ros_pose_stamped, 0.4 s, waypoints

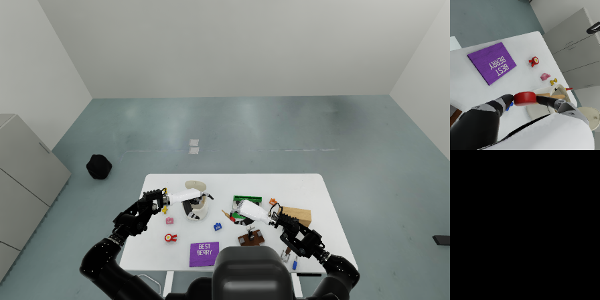R 377 4 173, -16 83 -53, 51 53 68, 28, tips -25 133 202, -32 178 214, -39 127 163, -60 130 156, -81 134 150. L 389 130 259, -47 -70 -54, 77 -62 13, 91, tips 26 91 187, 23 213 189, 37 127 148, 58 132 141, 79 136 135. Camera -72 22 1126, 69 1 -73, -2 -100 -3
right_pose: {position: {x: 0.3769, y: 0.0042, z: 0.1734}, orientation: {x: -0.197, y: -0.853, z: -0.442, w: 0.196}}
right_gripper: {position: 0.0283}
right_thumb: {thumb_x: -0.0251, thumb_y: 0.1325, thumb_z: 0.2017}
right_index: {index_x: -0.0321, index_y: 0.1783, index_z: 0.2140}
right_middle: {middle_x: -0.0389, middle_y: 0.1275, middle_z: 0.1630}
right_ring: {ring_x: -0.0602, ring_y: 0.1302, ring_z: 0.1560}
right_little: {little_x: -0.0815, little_y: 0.1337, little_z: 0.1500}
left_pose: {position: {x: 0.3888, y: 0.1299, z: 0.2586}, orientation: {x: 0.805, y: 0.350, z: -0.403, w: 0.259}}
left_gripper: {position: 0.0910}
left_thumb: {thumb_x: 0.0261, thumb_y: 0.0914, thumb_z: 0.1871}
left_index: {index_x: 0.0231, index_y: 0.2131, index_z: 0.1891}
left_middle: {middle_x: 0.0369, middle_y: 0.1269, middle_z: 0.1481}
left_ring: {ring_x: 0.0584, ring_y: 0.1319, ring_z: 0.1414}
left_little: {little_x: 0.0795, little_y: 0.1359, little_z: 0.1348}

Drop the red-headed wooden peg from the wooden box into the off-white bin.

right_pose: {position: {x: 0.3771, y: 0.0042, z: 0.1732}, orientation: {x: -0.197, y: -0.853, z: -0.442, w: 0.196}}
right_gripper: {position: 0.0000}
right_thumb: {thumb_x: -0.0251, thumb_y: 0.1324, thumb_z: 0.2018}
left_pose: {position: {x: 0.4121, y: 0.0534, z: 0.2113}, orientation: {x: 0.789, y: 0.332, z: -0.439, w: 0.273}}
